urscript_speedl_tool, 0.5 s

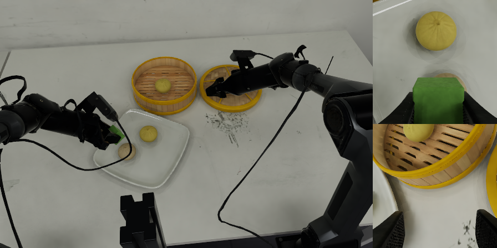R 88 596 559, -66 68 33, 72 43 55, 51. L -198 619 418, 51 81 29, 62 -11 -78, 30. Camera 721, 0 81 59, 100 0 0

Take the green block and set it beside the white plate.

speedl(in_tool([0.030, 0.132, 0.015, -0.19, 0.10, -0.39]), a=5) # right
rq_move(122) # right
speedl(in_tool([-0.085, -0.064, -0.027, 0.21, -0.25, -0.32]), a=5) # left
rq_move(255) # left
